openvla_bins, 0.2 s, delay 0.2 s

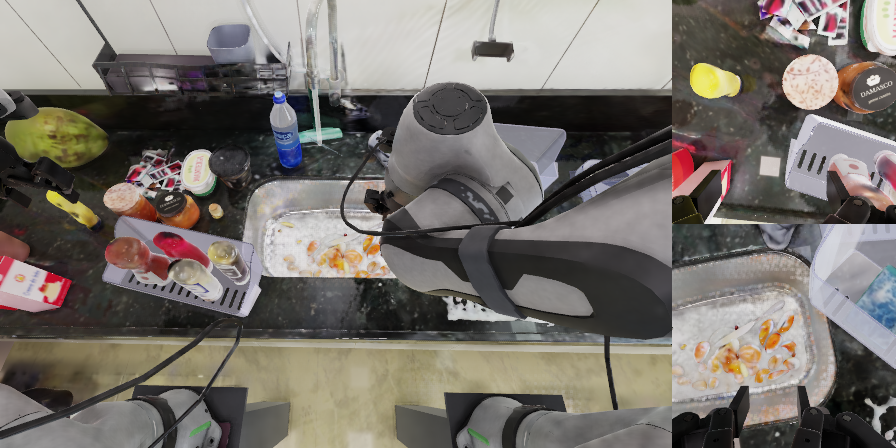R 123 -15 635, 5 28 96, 98 17 -10, 44. L -531 -43 584, 2 47 88, 100 -9 2, 86. Camera 863, -1 -47 -88

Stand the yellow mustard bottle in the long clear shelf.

128 128 128 128 128 128 127 114 120 132 128 123 119 246
